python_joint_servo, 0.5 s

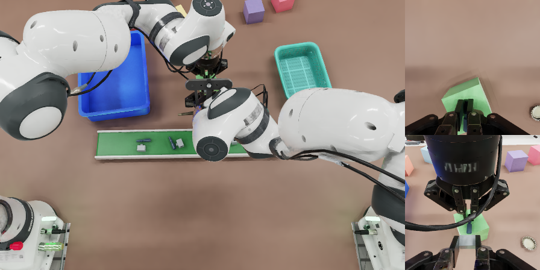R joints 90 29 -30 -119 -70 149 126, 387 0 112, 74 3 -67, 4 -100 -1, 23. L joints -46 41 -5 -91 7 133 -55, 468 3 70, 4 1 -100, 3 -100 -1, 8. Camera -86 0 1038, 34 2 -94, 0 -100 -2
right.servo_j([1.574, 0.511, -0.523, -2.069, -1.220, 2.605, 2.207])
right.gripper.move(0.023)
left.servo_j([-0.797, 0.712, -0.084, -1.589, 0.130, 2.329, -0.967])
left.gripper.move(0.008)

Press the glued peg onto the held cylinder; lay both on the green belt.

right.servo_j([1.517, 0.585, -0.531, -2.003, -1.223, 2.661, 2.189])
right.gripper.move(0.000)
left.servo_j([-0.805, 0.718, -0.074, -1.599, 0.140, 2.356, -0.986])
left.gripper.move(0.000)
